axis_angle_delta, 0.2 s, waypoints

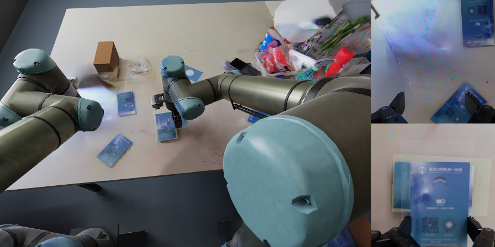R 468 -13 44, -1 0 -100, 99 10 -1, 79. L 442 327 121, 3 0 -100, 5 -100 1, 87. Camera 54 1 760, 47 -7 -88, -10 -99 2

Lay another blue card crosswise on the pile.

right position: -0.6 0.5 -0.2; rotation: 0.01 -0.02 -1.00 2.1; gripper: 7.8
left position: 0.1 1.0 0.0; rotation: 0.02 1.00 0.02 1.0; gripper: 8.8
